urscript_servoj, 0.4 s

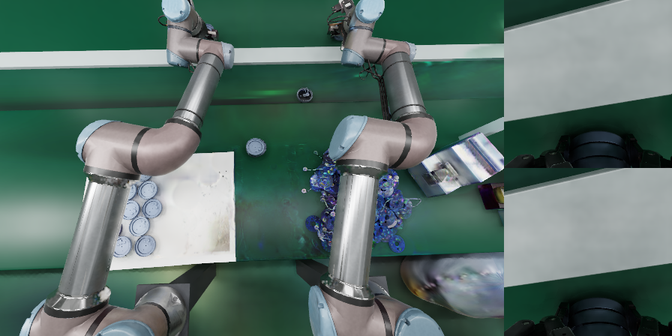R joints 78 -10 22 -138 -90 1, 1046 -387 11, 58 -12 -80, 20 98 0, 63. L joints 77 -10 21 -135 -90 1, 1041 200 12, 56 -13 -82, 23 97 0, 63. Camera 233 38 723, 28 -2 -96, -3 -100 1
servoj([1.3648, -0.1774, 0.3772, -2.4010, -1.5639, 0.0131]) # right
rq_move(72) # right
servoj([1.3448, -0.1733, 0.3588, -2.3526, -1.5684, 0.0106]) # left
rq_move(73) # left

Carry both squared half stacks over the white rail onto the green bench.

rq_move(0) # right
servoj([1.3448, -0.1722, 0.3578, -2.3528, -1.5684, 0.0106]) # left
rq_move(0) # left
